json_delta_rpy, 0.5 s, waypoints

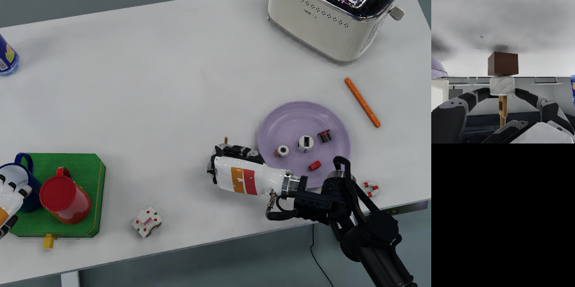R 476 -70 58, 83 16 -53, -18 98 2, 32, tips -8 104 204, -9 159 209, -16 119 145, -37 124 145, -55 128 144. L 392 307 183, 25 -1 -97, 73 -65 20, 32, tips -16 117 185, -11 178 186, 1 134 131, 21 141 129, 39 150 128. Camera 148 9 948, 37 -7 -93, -18 -98 0

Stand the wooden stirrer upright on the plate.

{"right": {"position": {"x": -1.2, "y": 0.8, "z": -11.3}, "rotation": {"roll": 0.2, "pitch": 0.1, "yaw": 0.1}, "grip": 0.00, "thumb": {"thumb_x": 0.0, "thumb_y": -0.3, "thumb_z": 0.0}, "middle": {"middle_x": 0.0, "middle_y": 0.0, "middle_z": -0.1}}, "left": {"position": {"x": 0.0, "y": -0.2, "z": 0.0}, "grip": 0.40, "thumb": {"thumb_x": 0.0, "thumb_y": 0.4, "thumb_z": -0.1}, "index": {"index_x": 0.0, "index_y": -0.2, "index_z": -0.1}}}
